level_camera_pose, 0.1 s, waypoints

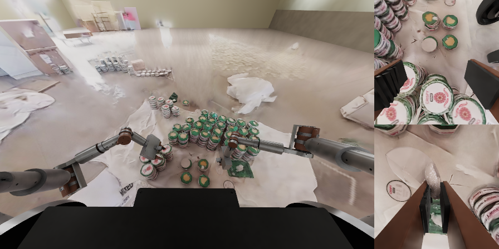R 280 836 326, 0 100 -3, 0 3 100, 10. L -175 693 341, 57 82 -5, -9 0 -100, 72. Base. Camera 964, 0 75 67, 100 -1 0
R570709332500600497500503600010 L456673335557582495491500400072 B500500500

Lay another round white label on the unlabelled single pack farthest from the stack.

R552703323496600492501508600000 L456673335557582495492499400072
